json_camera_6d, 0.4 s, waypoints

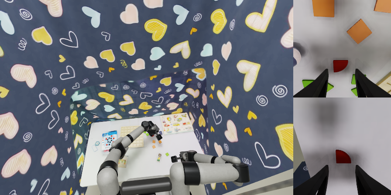R 293 514 1062, 2 68 73, -8 -73 68, 39. L 55 337 1225, 1 67 74, -83 42 -37, 39. Camera 1164, -1 -68 -74
{"right": {"position": [0.293, 0.514, 1.062], "rotation": [-0.997, 0.073, -0.039, -0.080, -0.731, 0.678], "gripper": 0.039}, "left": {"position": [0.055, 0.337, 1.225], "rotation": [0.564, 0.610, -0.557, -0.826, 0.425, -0.371], "gripper": 0.039}}

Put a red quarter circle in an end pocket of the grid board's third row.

{"right": {"position": [0.292, 0.524, 1.077], "rotation": [-0.996, 0.077, -0.043, -0.086, -0.733, 0.674], "gripper": 0.039}, "left": {"position": [0.056, 0.349, 1.240], "rotation": [0.557, 0.608, -0.566, -0.830, 0.417, -0.369], "gripper": 0.039}}
